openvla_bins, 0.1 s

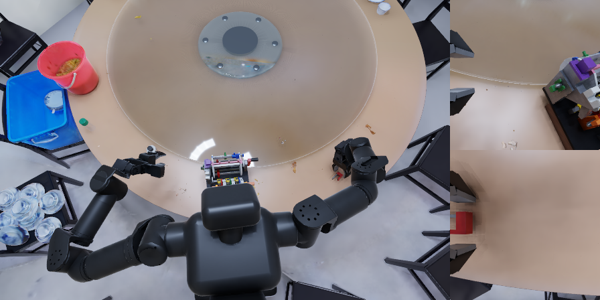R 630 122 1252, 24 66 71, 53 52 -67, 54. L -298 45 1090, 42 -12 90, -13 97 19, 41. Camera 1258, -2 -33 -94

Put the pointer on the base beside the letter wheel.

128 128 128 128 128 128 122 128 128 128 128 128 128 100
